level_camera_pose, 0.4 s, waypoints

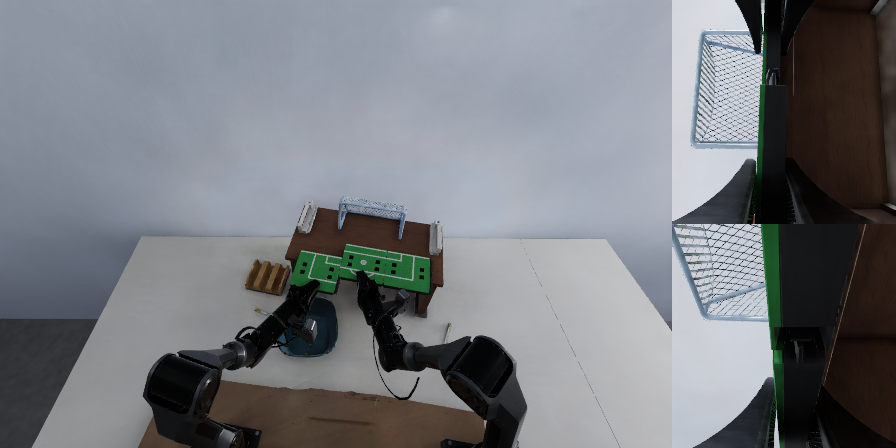R 79 765 480, -27 0 96, 0 100 0, 14. L -48 765 450, 64 -1 77, 0 100 1, 14. Camera 987, 1 75 66, 100 -1 0
R520691370473500596500600500014 L488691362564499577500600501014

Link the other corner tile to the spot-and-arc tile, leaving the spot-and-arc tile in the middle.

R519691370472500596500600500000 L488691366564500577500600500000
